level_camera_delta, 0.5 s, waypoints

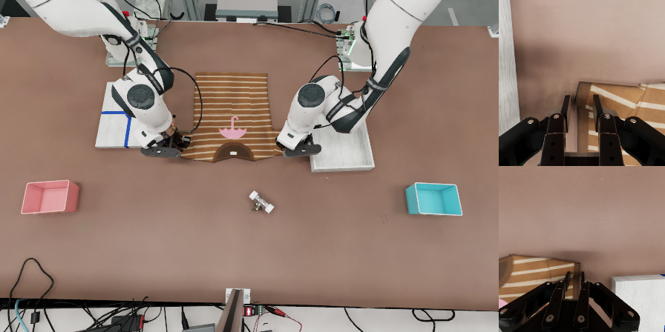R -276 916 376, 0 100 0, -100 0 7, 27. L 164 917 380, 0 100 0, -99 0 -15, 28. Camera 933, 0 95 31, 100 0 0

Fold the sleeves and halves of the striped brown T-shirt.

R498498501501500501501 L504500504501500499499
